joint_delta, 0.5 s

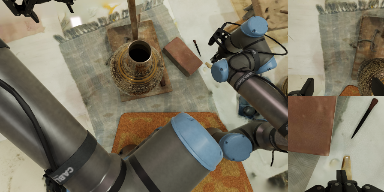R joints -80 -88 -126 -57 90 -31, 422 -284 109, 0 0 -100, 65 -76 0, 1. L joints -61 -97 -60 -114 91 19, 512 349 481, -1 0 -100, 18 -98 0, 88. Camera 196 208 932, 12 -12 -99, -19 -98 10

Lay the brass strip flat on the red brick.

R438510460530498406542
